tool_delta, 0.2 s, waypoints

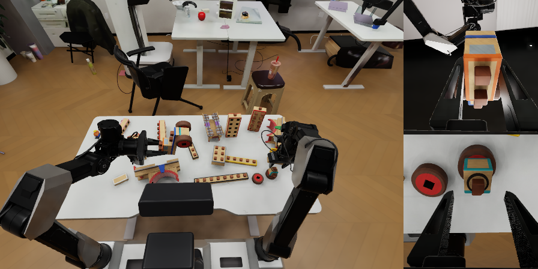R 344 717 396, 0 100 1, 100 0 -2, 51. L -128 535 366, 97 20 10, -9 -8 99, 31. Camera 804, 1 78 63, 100 -1 0

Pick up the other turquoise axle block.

R498498521500499499499 L500500500500500500469
